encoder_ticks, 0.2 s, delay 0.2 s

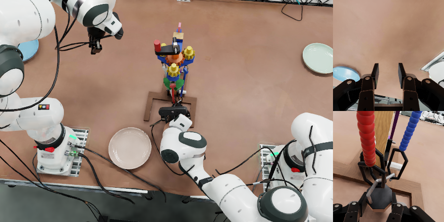R joints -24 -78 117 -125 24 148 78, 211 -7 38, 83 -6 -56, 6 -98 19, 44. L joints 11 -12 -37 -137 9 112 36, 380 396 237, -11 36 -92, -92 -40 -5, 36. Camera -283 21 1153, 39 2 -92, 8 -100 1
1780,1165,3377,624,2318,3737,2935,44,2169,1913,1632,489,2151,3321,2459,36

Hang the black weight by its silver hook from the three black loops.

1775,1121,3370,681,2286,3680,2964,3,2169,1913,1632,489,2151,3321,2459,36
